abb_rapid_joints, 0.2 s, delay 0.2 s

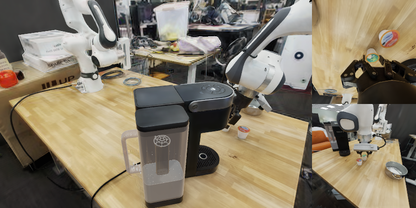R joints -3 36 -2 -121 55 164 -95, 591 -60 40, 24 19 -95, -61 80 0, 57. Camera 263 595 529, 69 -52 -50, -62 -79 -3
MoveAbsJ [-2.9,35.5,-1.7,-121.3,55.2,163.9,-95.3], vmax, fine, tool0;
g_MoveTo 57.1;

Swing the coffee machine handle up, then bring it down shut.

MoveAbsJ [-7.1,25.2,0.1,-126.7,57.7,158.3,-101.2], vmax, fine, tool0;
g_MoveTo 73.8;
